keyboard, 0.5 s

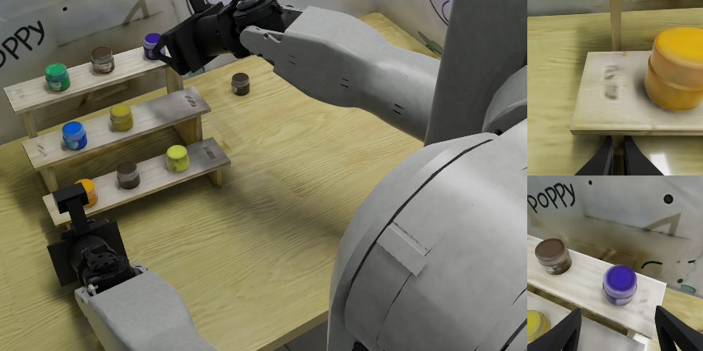R -142 688 984, -68 50 54, 62 0 78, 58. L -289 887 765, -44 42 79, 88 0 48, 8. Base. Camera 909, 0 71 71, 100 0 0

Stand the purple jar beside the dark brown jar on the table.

R> a2 f1 s3 q1 L> x8
